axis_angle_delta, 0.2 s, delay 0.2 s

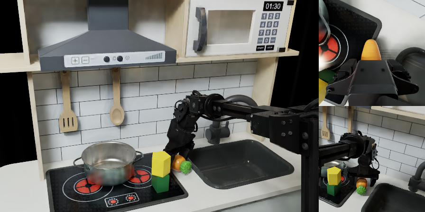R 388 4 28, 25 9 -96, 35 -94 1, 51. Camera -184 344 425, 83 -42 -37, -44 -90 4

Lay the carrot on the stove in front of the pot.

position: -0.1 0.0 -0.3; rotation: 0.19 0.74 0.65 1.2; gripper: 4.8
